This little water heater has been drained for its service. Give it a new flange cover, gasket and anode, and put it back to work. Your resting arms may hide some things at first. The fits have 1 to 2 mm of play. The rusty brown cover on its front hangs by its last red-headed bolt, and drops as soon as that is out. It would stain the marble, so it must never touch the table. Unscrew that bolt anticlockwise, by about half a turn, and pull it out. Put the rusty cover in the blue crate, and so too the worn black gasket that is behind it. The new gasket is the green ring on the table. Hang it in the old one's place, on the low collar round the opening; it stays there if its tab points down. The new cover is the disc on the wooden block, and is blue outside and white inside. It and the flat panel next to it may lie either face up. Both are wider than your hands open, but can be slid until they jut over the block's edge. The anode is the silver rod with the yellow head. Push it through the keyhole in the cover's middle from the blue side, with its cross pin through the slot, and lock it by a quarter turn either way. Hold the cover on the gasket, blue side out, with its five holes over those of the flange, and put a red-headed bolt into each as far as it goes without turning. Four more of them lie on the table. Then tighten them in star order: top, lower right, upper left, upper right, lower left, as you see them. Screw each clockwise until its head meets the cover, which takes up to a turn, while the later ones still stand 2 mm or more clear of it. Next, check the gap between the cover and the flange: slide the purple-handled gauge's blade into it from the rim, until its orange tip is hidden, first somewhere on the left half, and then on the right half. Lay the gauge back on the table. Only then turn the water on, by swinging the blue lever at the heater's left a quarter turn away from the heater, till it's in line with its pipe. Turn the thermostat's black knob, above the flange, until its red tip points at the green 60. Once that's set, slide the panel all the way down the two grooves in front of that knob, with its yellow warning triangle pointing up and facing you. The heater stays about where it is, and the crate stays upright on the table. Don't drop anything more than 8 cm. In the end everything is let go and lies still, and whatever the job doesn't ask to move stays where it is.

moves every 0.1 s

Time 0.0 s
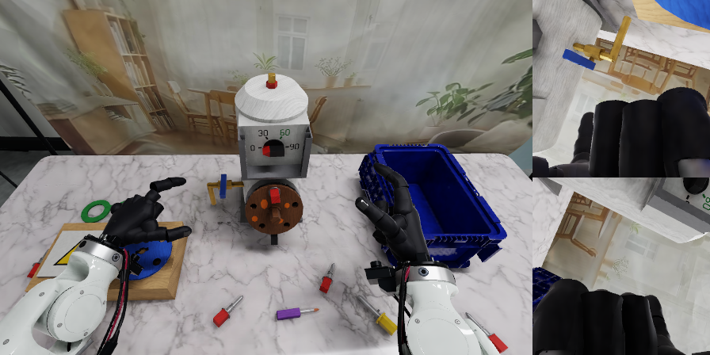C547 R544596326420475554450480416091e576595193 L453620333582550528475487596095e413594206

R499507498504497505500
R497513496508493510500
R492517490507488518490
R487512484507484524490
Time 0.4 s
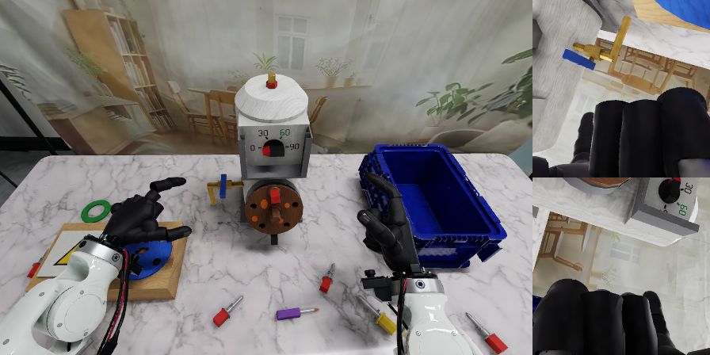C547 R541599322421452539467481408084e575596195 L453620333582550528475487596095e412594206

R484510481500484526486 L509495500503504507495
R483509481493484527490 L519490500506509515495
R482507481488485525488 L529483498509514522486
R483509482483486523492 L535482495511517527488
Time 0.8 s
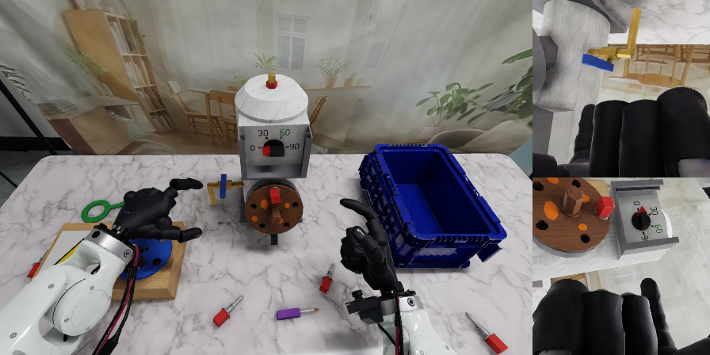C547 R535602315438428531498462408064e576595193 L462617332571567522495474596081e409592210

R483508484480486523489 L539481492512518528484
R484508487479487522492 L540480490513517527488
R484507489478488520490 L540480489513518526483
R484507491477489520493 L541481488513519526488
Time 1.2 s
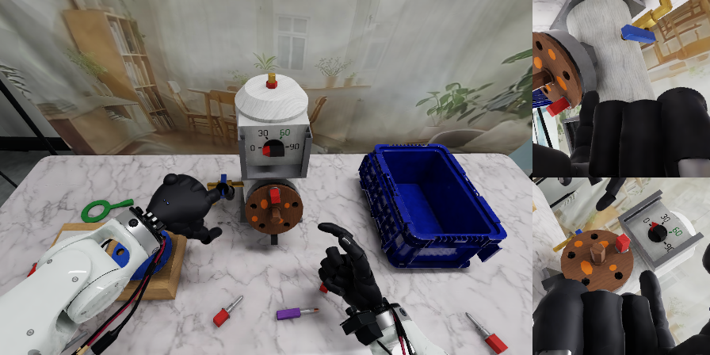C547 R529606311454423544527441424050e578593189 L476611328547586520527464589057e404588216

R484506494477490520490 L539482488514519526484
R484507496476490520493 L539483488515519525488
R484506499476490519500 L536486491515520524490
R484506502477490519500 L534487492515520524495
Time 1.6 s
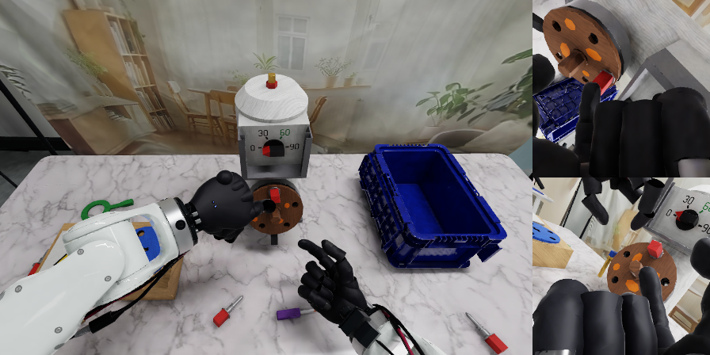C547 R521610309469434568560431460039e577593188 L492606323516593532568466565035e403584228

R483505507477490520500 L527490496517520523500
R482506511476490519500 L526492498518521522500
R478507518476489517500 L519498503518521521500
R475507523476488517500 L515501507518521520500
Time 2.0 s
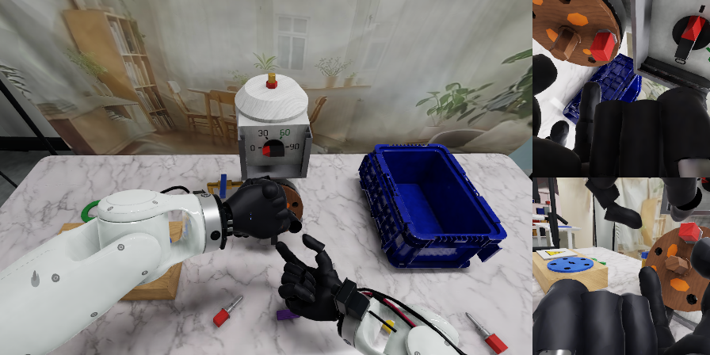C547 R512614313472455585582443497039e572596196 L501604323500584554592479533034e403579240

R473505532478486512500 L508504512519520517500
R471505539481483507500e502501571 L505505515519519515500
R483502527491490503500e513496551 L500505513511510508500
R496505510498497499500 L500502509502502501500
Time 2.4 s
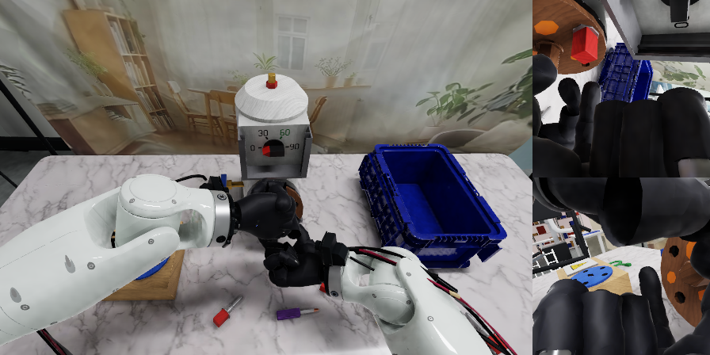C547 R504615325462470587586453521039e571598215 L503605327500572570599490510034e403573247

R498506500 L499501505
L501500502
hold
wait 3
R504503507 L505505506
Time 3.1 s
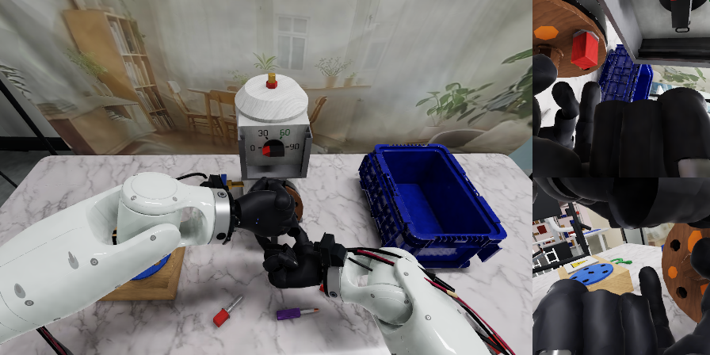C547 R503617324461471588585453523039e572597216 L503606328500572569599490510034e404573248

R507505514 L509511512
R508505517 L505511516
R507504516e513493517 L500507516500500499500
R504503512e515492516 L498503513
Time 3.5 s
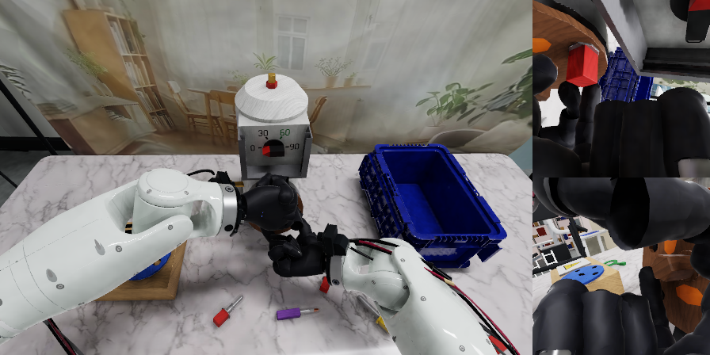C547 R506618331462471588586454522039e573596223 L505609334501572569599489510034e408574251

R501505509 L499503509
R498502504500500500462 L500501504501501500485
R500500501501501500462 L500500501501501500485
R500500499501500500487e512495503 L499501500500500500479
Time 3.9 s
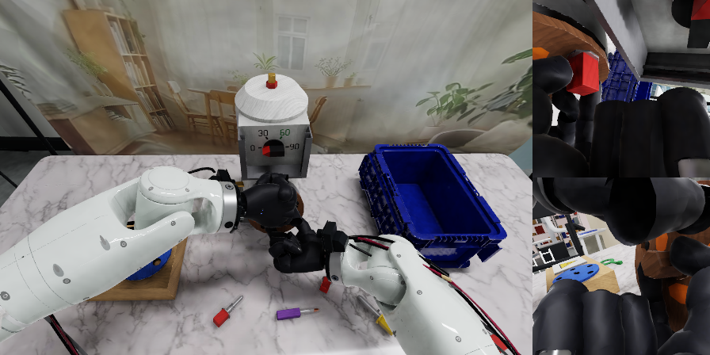C547 R506619333462471588586453521017e575595225 L505610336502572570599488509018e409574251

R499500499500500500487e514494505 L498502500500499499484
R499500499500499499487 L498504499499497494487
R498499499 L498505498499495489487
L498507498499491481487
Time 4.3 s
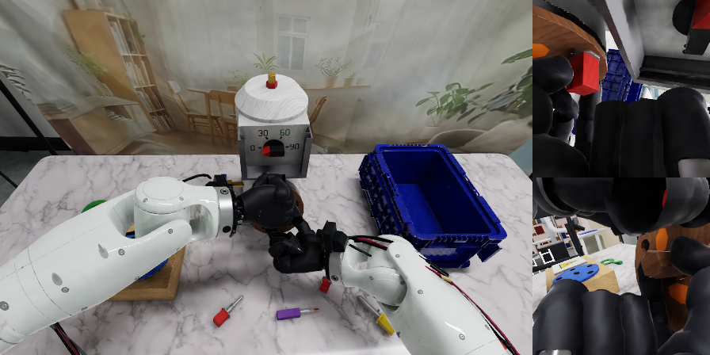C547 R506619333462471588586453522017e578593226 L506610336508571570596475514017e409577248

L498508498499489474490
Re509495504 L498509498500488471490
Re511494504 L499509499500487469490
L499507500499487470490
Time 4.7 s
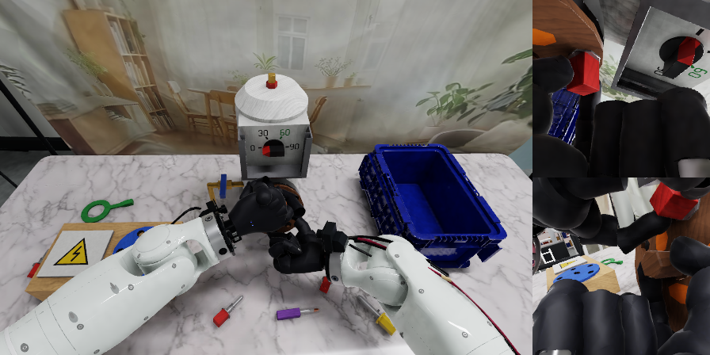C547 R506619333462471588586453522017e581592227 L507609336526561575572436527017e413586238

L499506500500488473490
L498502500501492480490
L497499500501494485490
L497500500500497492490
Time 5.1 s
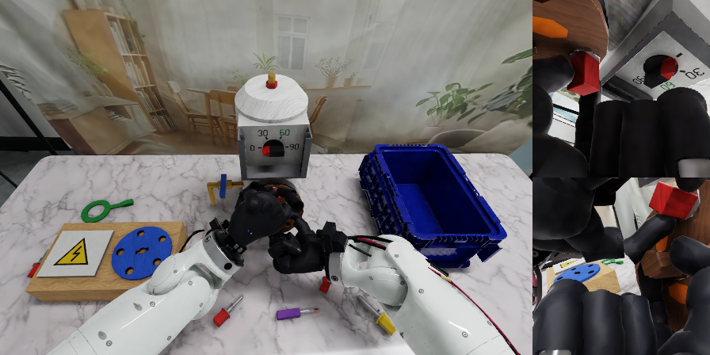C547 R506619333462471588585453522017e581592228 L507609336534552579550419532017e421592233

Re505497502 L498501501
Re505497502 L498501501
L498501501
L498501501
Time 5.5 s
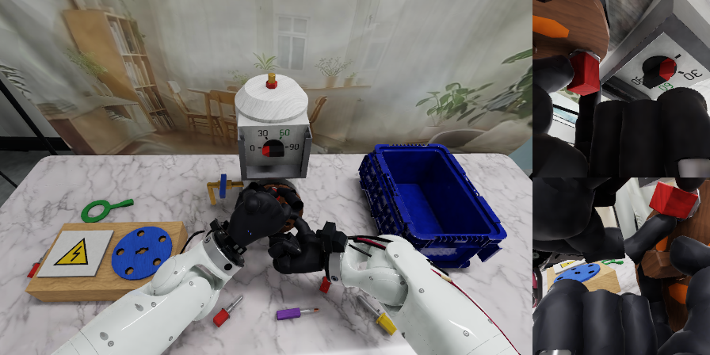C547 R506619332462471588585453522017e582591228 L507609336535551579548418532017e421593232

L498501501
L498501501
L498501500
L498501500
L498498499500500502517
L499496498501501503517
L499492494502503506512
L502490490502505510500
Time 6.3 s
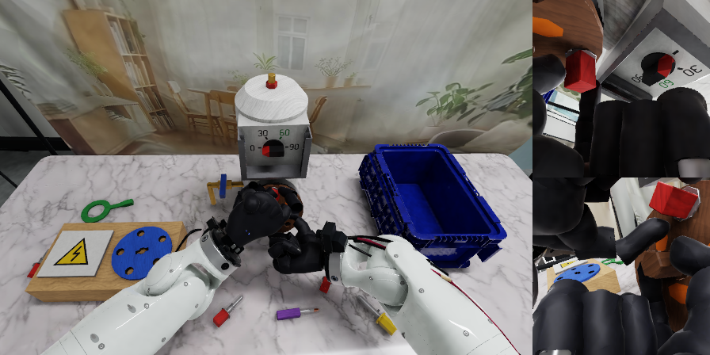C547 R506619332462471588585453522017e582591228 L506608335533553578552421531026e419592232

L503487490502509522500
L503488491501512533500
L502487497501514539500
L503491501501516542500
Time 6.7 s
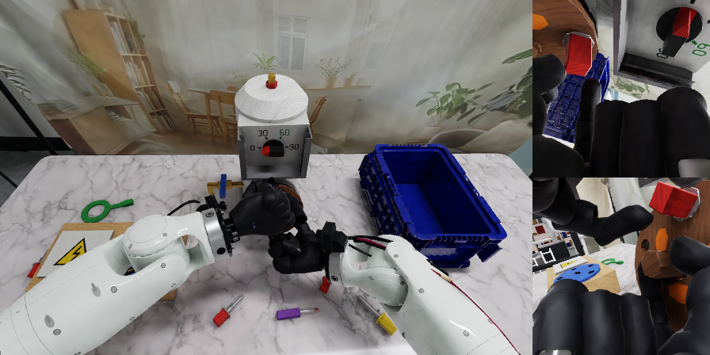C547 R506619332462471588585453522017e582591228 L506607332515568572589459519026e408581241

L502493503501516543500
L502495503500516544500
L502496501500515540500
L502496501500514536500
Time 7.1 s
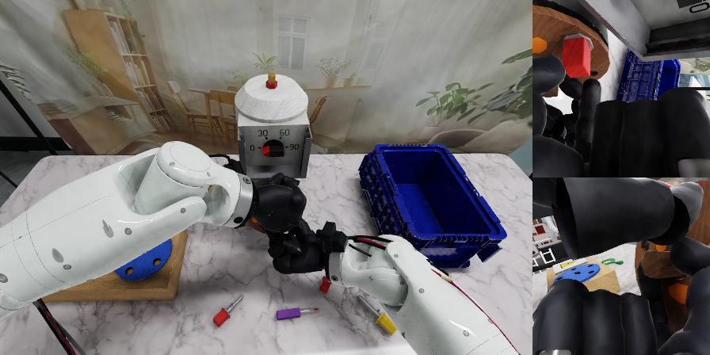C547 R506619333462471588585453522017e582591228 L505608332487571570598519498026e411567259

L500500503499510529500
L499501506499508522500
L498504508500505515500
L498504509500503509500
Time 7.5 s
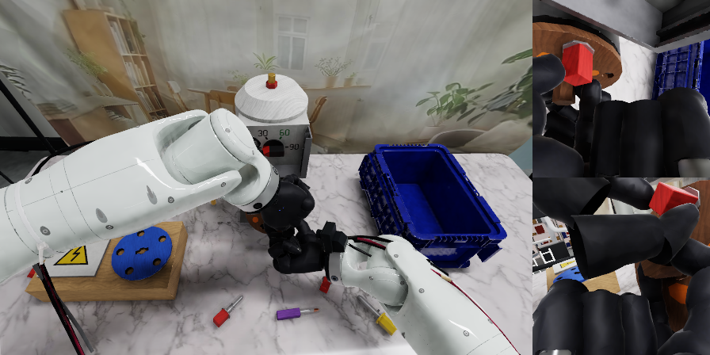C547 R506619333462471588585453522017e582591228 L505608333476567570589544489026e418557269

L498504507500501504500e504483509
L496504507e501486506
R499498499 L495504505502500502486
R499498499 L495504504501500502485
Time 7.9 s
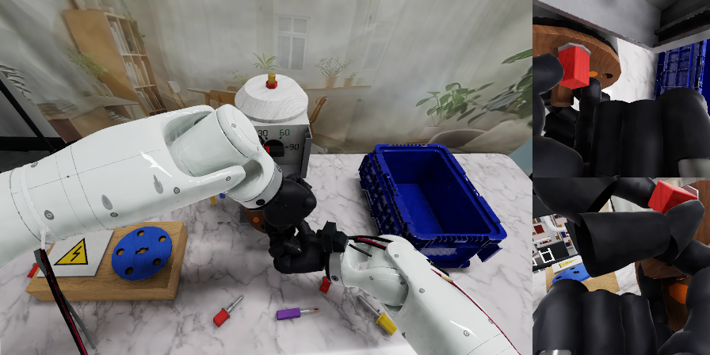C547 R506620333462471588585453522017e582591228 L506609334476568570588545486025e419553271

L494504504501499501479
L494504504501498500481
L493505502501496494481
L493506501501494489481e482508489
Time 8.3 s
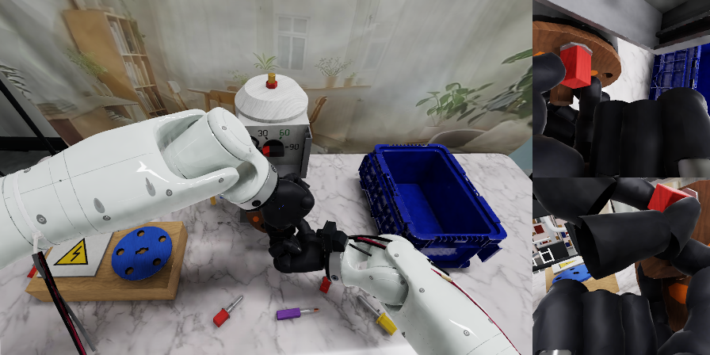C547 R506619333462471588585453522017e582591228 L505609334479570569592539489020e416555269

L493508501501490480483e474517480
L493509500501488474487
L494510499501486470487
L494511499501485468487
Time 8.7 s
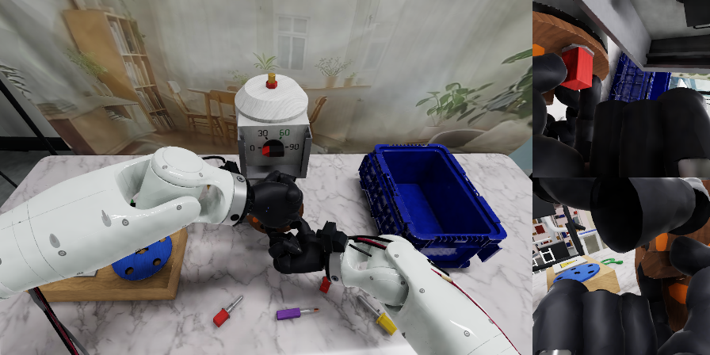C547 R506619332462471588585453522017e582591228 L506609334499573569600497505017e407565258

L495512499500485467490
L496513500500485467490
L497513500500484467490
L498513501499485467490
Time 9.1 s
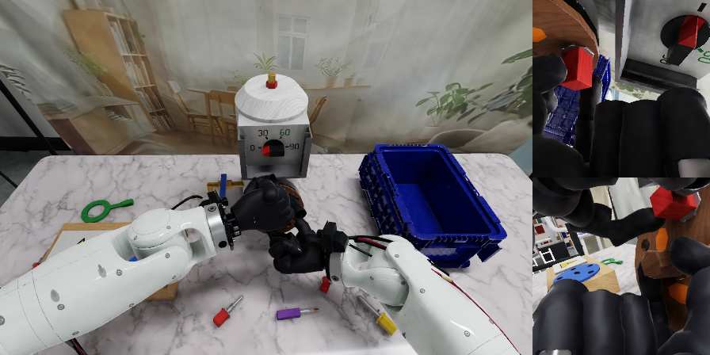C547 R506619333462471588585453522017e582591228 L507608335519566572585452521017e406576246

L498512501499486470490
L498510501499487472490
L498508501499491479490
L498506501500493485490
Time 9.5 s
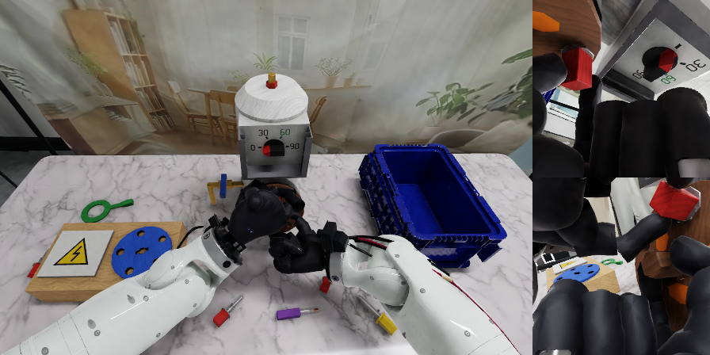C547 R506619333462471588586453522017e582591228 L507607335533553578554422530017e415587238

L498504500500497494516
L498502499500500501516
L498497495500503507511
L501490489501505511500
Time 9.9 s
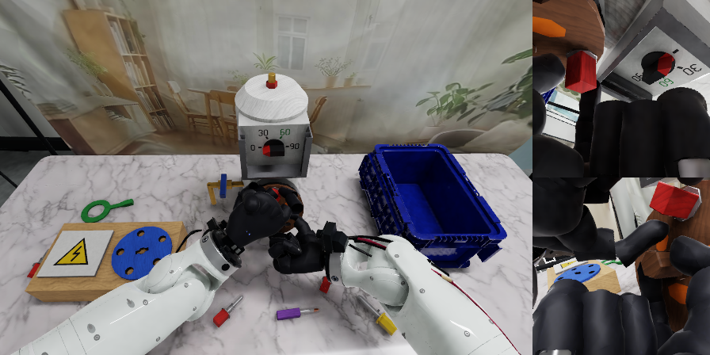C547 R506619332462471588585453522017e582591228 L506608334532554578554422531026e414586238

L502486489502509522500
L503488490501513532500
L502488498501515539500
L503491501501516542500
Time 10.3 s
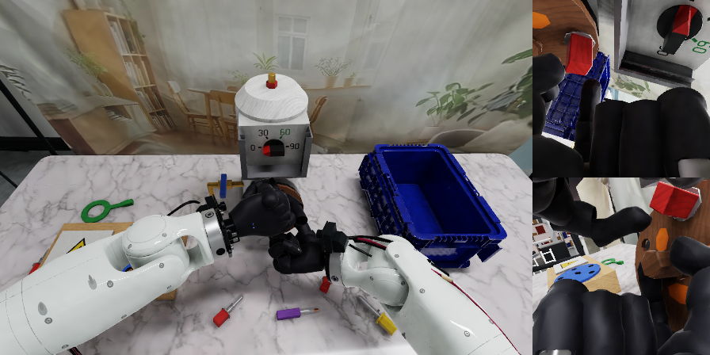C547 R506619332462471588585453522017e582591228 L506607331519566573585452521026e404577244

L502492503501516543500e502466538
L502495502501516544500e514466542
L503496501500514540500
L502497501499513536500
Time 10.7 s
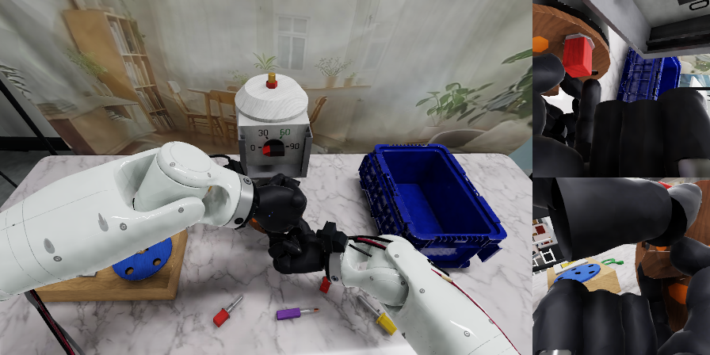C547 R506619332462471588586453522017e582591228 L505607331487571569598520499026e409562261

L500500503499511528500
L499502506500508522500
L497505507500505515500
L499503507500503509500
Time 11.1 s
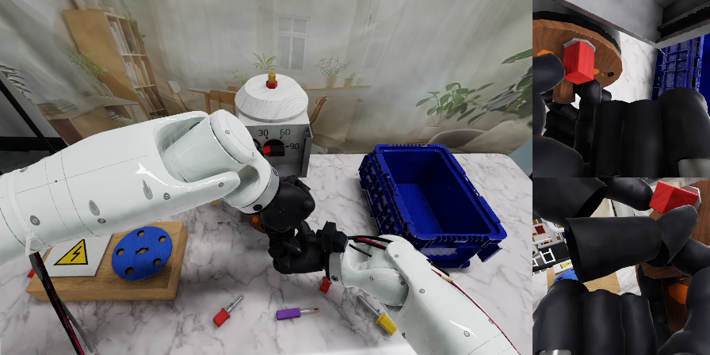C547 R506619332462471588585453522017e582591228 L505608333476567570589545488026e417552270

L497503507500501504496e506484508
L496504507e502486505
L495503506501500502488
L495503505501499502489
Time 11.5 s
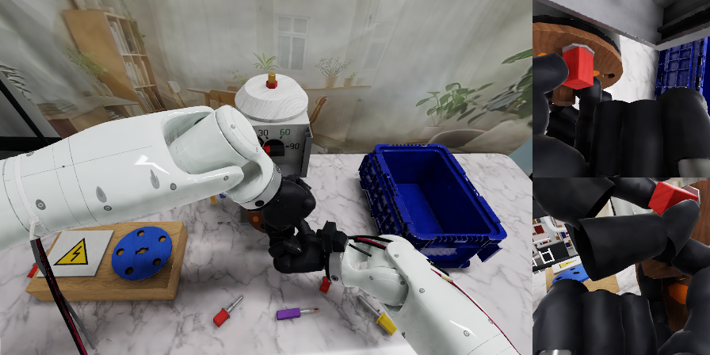C547 R506619333462471588585453522017e582591228 L505609334476568570588546487019e418548272

L496503503501499501484
L496503502501499500486
L495504501501496493487
L495505500500494488487e482509489
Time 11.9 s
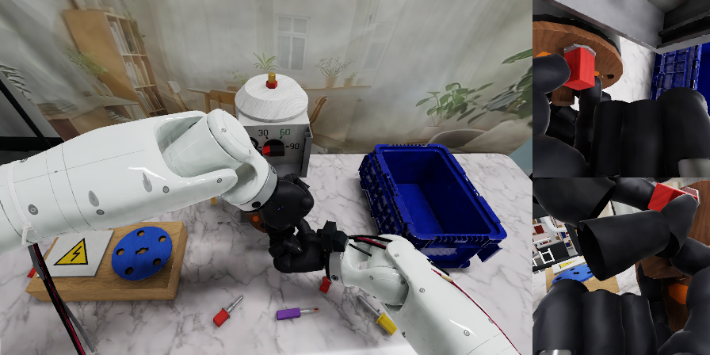C547 R506619333462471588585453522017e582591228 L505609334479569569592539490017e416551270

L494507499500491480490e474517481
L493508499501488474490
L494510499501486470490
L495511498501486468490
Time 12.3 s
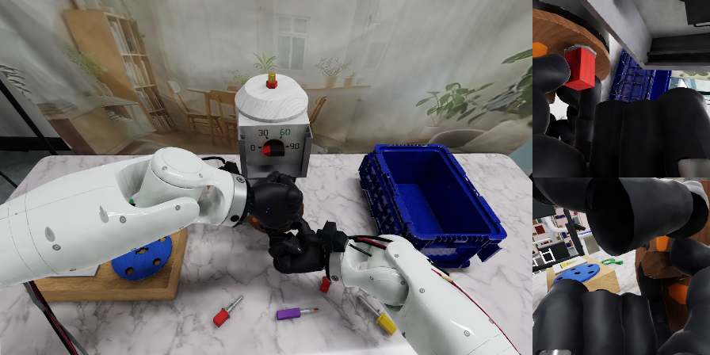C547 R506619333462471588585453522017e582591228 L506609334498573569600497505017e406561260

L496512499500485467490
L497512499500485467490
L497512500500485467490
L497512501499485467490
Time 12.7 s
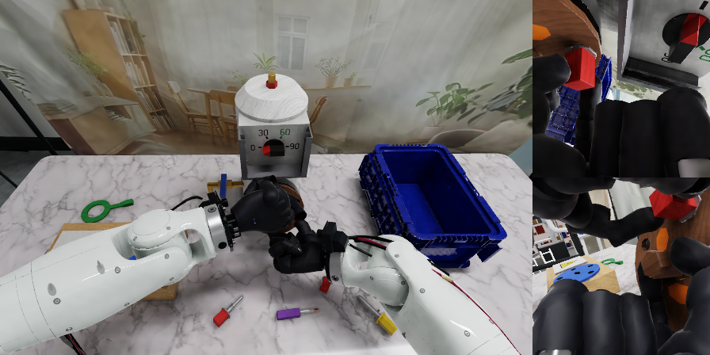C547 R506619333462471588585453522017e582591228 L507608334522565573582447523017e405574248

L498510501500486469490
L498508502500487472490
L498505502500490479490
L497502502500493485490
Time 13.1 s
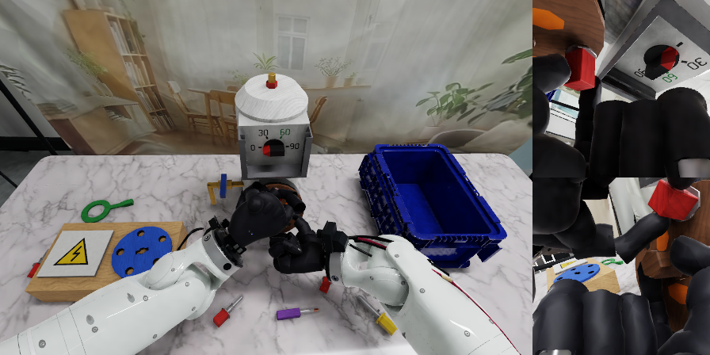C547 R506619332462471588586453522017e582591228 L507608334534552578552420531017e413584241

L497502502500497493490
L498503502
L498503502
L498503502
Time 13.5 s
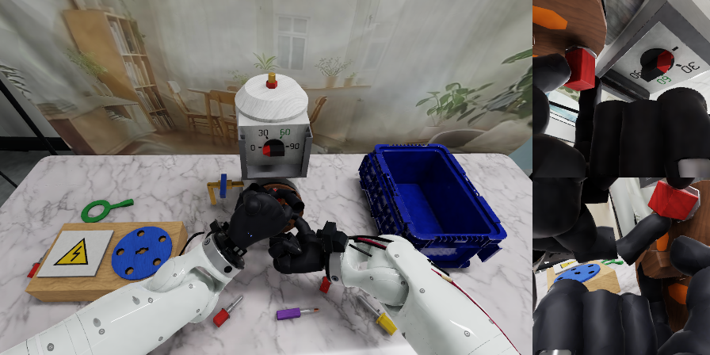C547 R506619332462471588585453522017e582591228 L507608334535551579548418531017e414586240

L498503502
L498503502
L498503502
L498503502
L498500495
L499498488
L501495480
R502501501 L503493474500502499490
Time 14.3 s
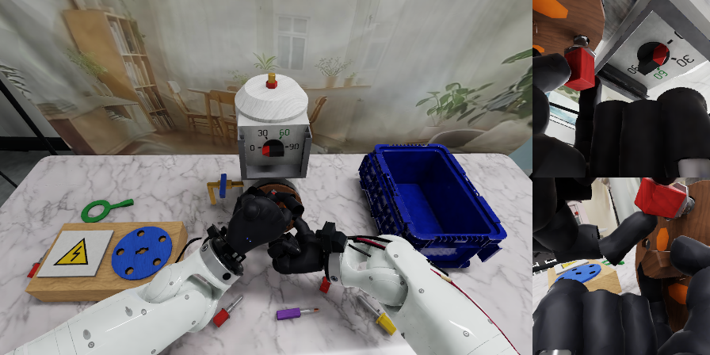C547 R505619332461471588586453522017e582591228 L506606330533551579548419532017e411586238

R502501501 L504492472
R502501501e506496503 L504492471
R502501501e507496504 L501494472501501502490
R502501501 L498496475502502503490
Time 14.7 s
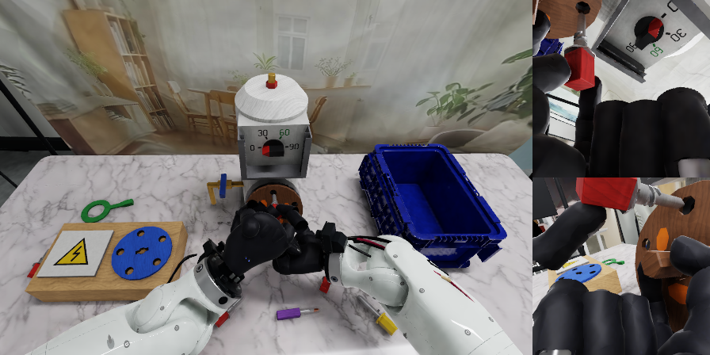C547 R505619332461471587585453522017e584590228 L506603320533551579549419531017e405584233

R502496492 L486503464508506511490
R502491483501500500490 L475508452515510518490
R502489478507497491490 L463522455513511520490
R502489478512495483490 L459529463510510519490
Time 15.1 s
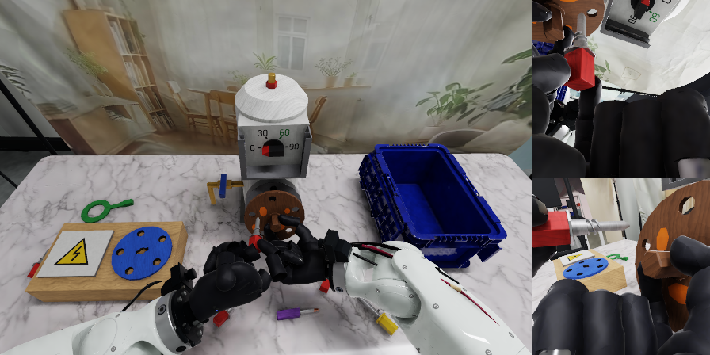C547 R506617326458470586582447522017e588589225 L497606306533544584568427512017e394577228

R506487483517494479490 L457534471507509519490
R508489487520494476490 L458536474505510519490
R514490492523494477490 L458539478505510519490e484483486
R517489492524493478490 L459541481504509520490e488487488
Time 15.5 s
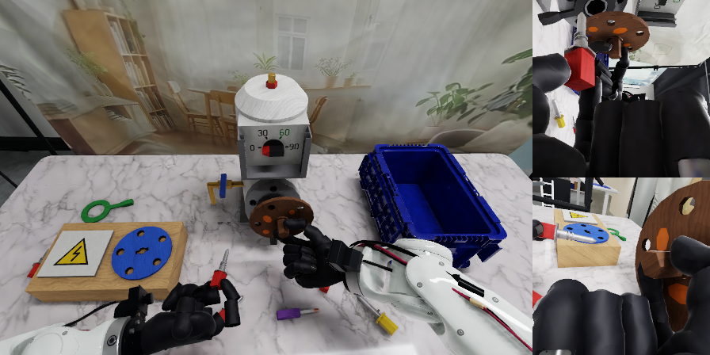C547 R511612321437463568554416505017e598583222 L478622294533545583587451492017e384567222

R523490496524494478490 L463543485501509521490
R525488498524493480490 L467544487500510521490
R529487501525491480490 L475547490499512524490
R532486504525491480490 L482552492497512526490
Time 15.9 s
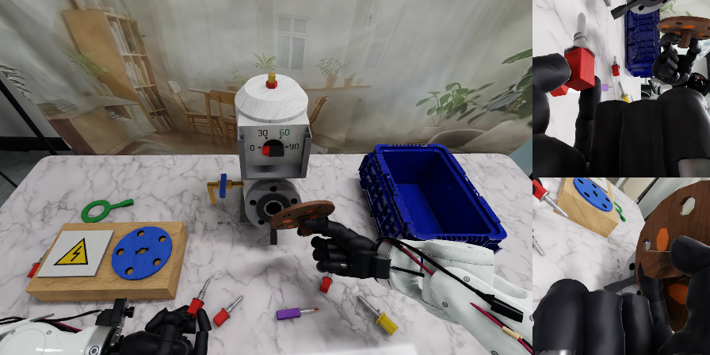C547 R522608320418465546527407476017e608573221 L466643289528556578596483478017e383564222

R535485507525490480490 L493536496498507516490
R537485508524489480490 L501521497499503505490
R541485511523489479490 L502512497
R542485512522488479490 L501507498
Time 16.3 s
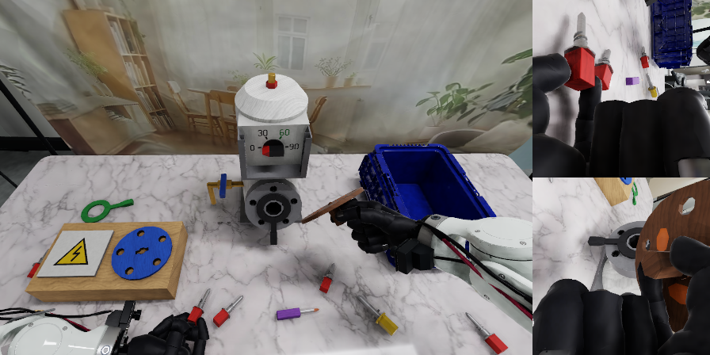C547 R536602323404480519507416447017e616562222 L464651288526560576596491474016e384566224

R544484515521487478490 L502503498500501500516
R545485516520486477490 L502501497500501500516
R546485517517486477490 L502499497500501500510
R546485518516486476490 L502498497
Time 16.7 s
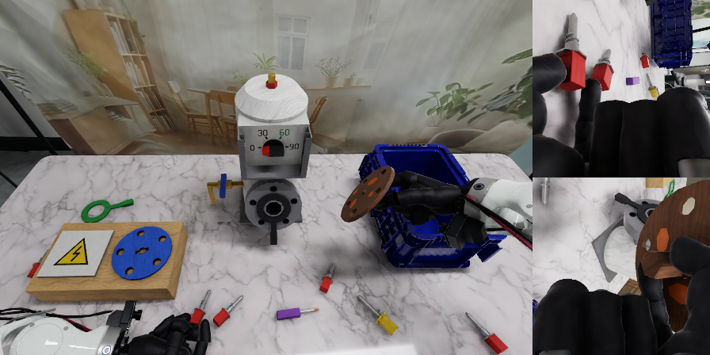C547 R554597328401512495496433426017e619553225 L465651288526560576596491474025e384566224

R545486519514486474490 L502489497
R544488518512486473490 L502479497501502500500
R543489518510485473490 L498462507499492496500
R541492518508486472490e494498520 L495451516496482494500
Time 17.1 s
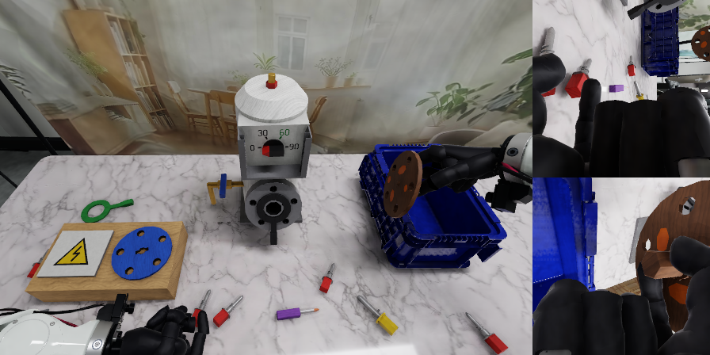C547 R572595334418553478490449415017e618549231 L464640291521560577598487484025e381561222

R539495518506487471490 L484458528495474493500
R536496517505487471490 L475467538494470491500
R534501516503489470490 L467478544494469491500
R532506515502490469490 L465483547495468491500
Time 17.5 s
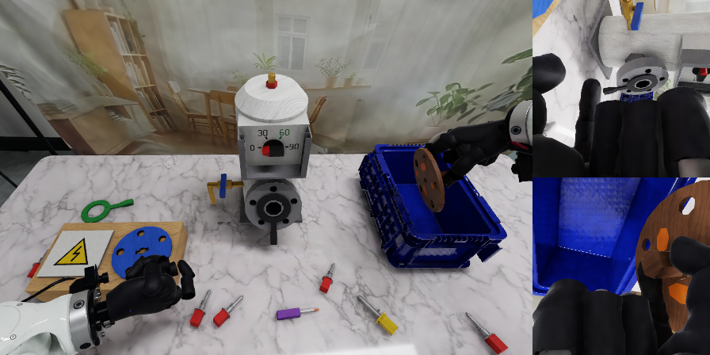C547 R587596340455584470485460410017e615548240 L452627309493566575592475530025e378556219

R529511513500490468490 L463489548495469491500
R526515512500492468490 L464492549495470490500
R521522511500494468490 L462496551495470490500e511521506
R518527509500495467490 L462497553495471490500e514525509
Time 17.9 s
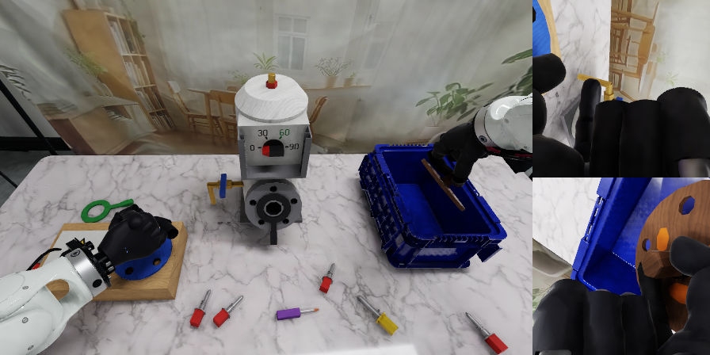C547 R599603346504595469477470407017e611548247 L435625330472575560564467570025e381561221

R512534506501497470490 L460503551494470488500
R510539504503500472490 L460505552495470488500
R507548500501501484490 L460507552495470488500
R505554497499501496490 L459511552494470487500
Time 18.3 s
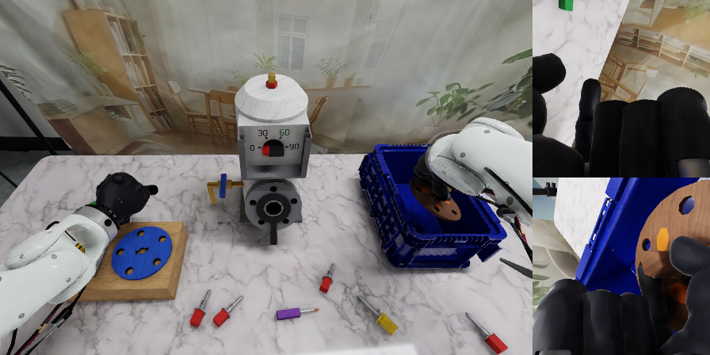C547 R601620348533590472471482406017e605554251 L416629350464585537520468593025e389570229

R509532497 L478506531497484492500
R505511496 L496499511500496498500
R502499500 L502499501
R502499501 L503499501
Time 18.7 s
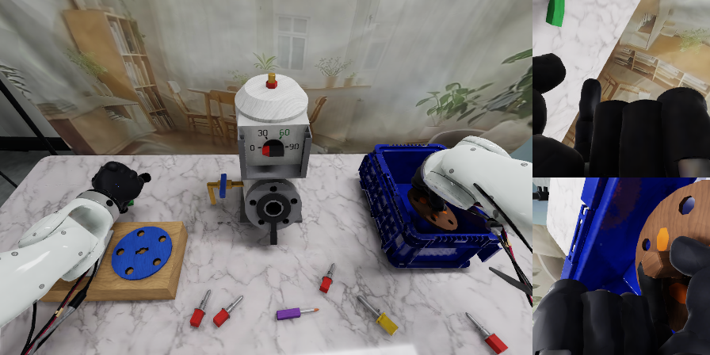C547 R603625347533590471470481407017e604556251 L412629355464588533509468594025e393573233

R502499501 L503499501
R502499500 L503499500
R502499500 L503500500
R502499500 L503500500
R503499500 L503500500
R503499500 L503500500
R502499500 L503500500
R502499500 L502500500
R502499500
R502499500
R502499500
hold
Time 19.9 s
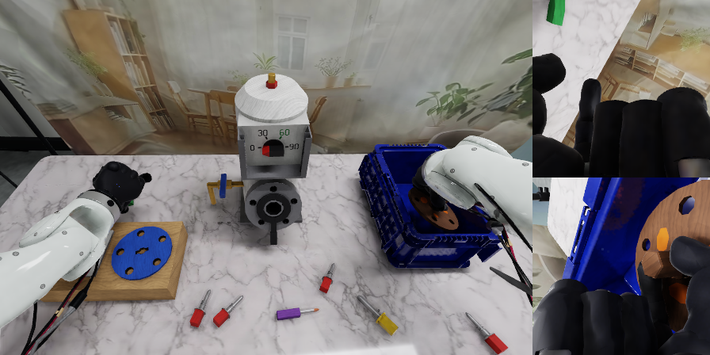C547 R603625347533590471469481407017e604556251 L413629355464588533510469594025e393573234

hold
R500519501 L483511518496488492500
R500537501 L466523536492475485500
R500537498 L467533534490473482500
R501524499500500500490 L478540524489477480500
